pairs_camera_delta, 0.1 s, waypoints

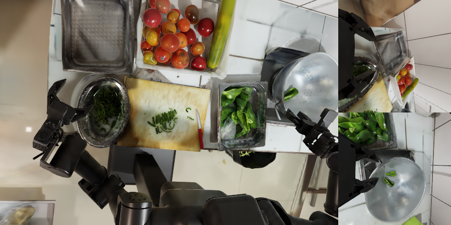R 621 -1 1130, -1 -52 86, 96 24 16, 60. L -334 -103 860, 26 -77 59, 84 48 26, 103. Camera 1195, 25 11 -96

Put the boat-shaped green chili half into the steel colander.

R: position x=-29 y=+21 z=-5 rotation rx=+3.0 ry=-0.3 rz=-3.2 grip=+1
